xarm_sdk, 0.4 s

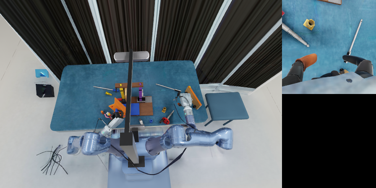R 349 -342 202, 37 28 -88, 92 1 39, 49, tips 1 96 120, -9 137 137, -13 79 74, -29 85 66, -47 88 59. L 287 145 190, 97 3 -22, 12 -90 42, 15, tips -3 104 108, 14 121 132, 23 76 91, 36 82 76, 55 87 71. Camera -157 -29 1265, 47 -2 -88, -5 -100 -1
right.set_servo_cartesian([348.7, -342.4, 202.5, 156.2, -14.7, 96.8])
right.set_gripper_position(411)
right.move_thumb(1.4, 95.7, 119.7)
right.move_index(-8.6, 136.6, 136.7)
right.move_middle(-12.8, 78.6, 73.8)
right.move_ring(-28.9, 84.6, 65.9)
right.move_little(-46.6, 87.6, 58.9)
left.set_servo_cartesian([286.9, 145.1, 189.5, 117.7, -61.6, 67.0])
left.set_gripper_position(122)
left.move_thumb(-3.0, 103.9, 108.5)
left.move_index(14.4, 121.3, 132.3)
left.move_middle(22.8, 75.7, 91.4)
left.move_ring(36.4, 81.6, 75.5)
left.move_little(54.8, 87.4, 71.4)

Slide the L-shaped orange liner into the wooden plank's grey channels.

right.set_servo_cartesian([348.7, -342.3, 202.5, 156.2, -14.8, 96.8])
right.set_gripper_position(467)
right.move_thumb(1.4, 95.8, 119.5)
right.move_index(-8.6, 136.1, 136.7)
right.move_ring(-28.9, 84.6, 65.8)
left.set_servo_cartesian([281.5, 113.2, 180.3, 114.4, -74.8, 67.5])
left.set_gripper_position(0)
left.move_thumb(-2.9, 103.8, 108.6)
left.move_index(14.4, 121.1, 132.2)
